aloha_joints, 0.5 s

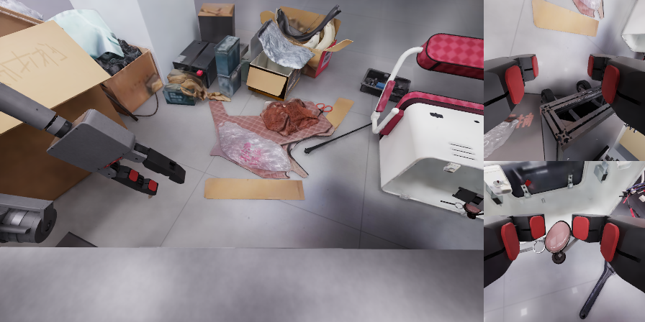R joints 30 -13 86 96 -33 -34 -40, 449 -863 258, 57 -43 -70, -61 -80 -1, 21. L joints -123 -73 102 -116 -67 119 -54, 462 241 374, 0 -55 -84, 1 -84 55, 106. Torso joints 34. Base. Camera 139 0 966, 57 0 -82, 0 -100 0
[-2.140, -1.269, 1.786, -2.017, -1.173, 2.071, -0.947, 1.00, 0.517, -0.220, 1.503, 1.668, -0.576, -0.587, -0.695, 0.20, 0.034, 0.000, 0.000, 0.000]

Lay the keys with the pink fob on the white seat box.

[-2.140, -1.268, 1.786, -2.017, -1.172, 2.072, -0.947, 1.00, -0.027, -0.420, 2.292, 2.000, -0.125, -0.629, -1.251, 0.11, 0.034, 0.000, 0.000, -0.002]
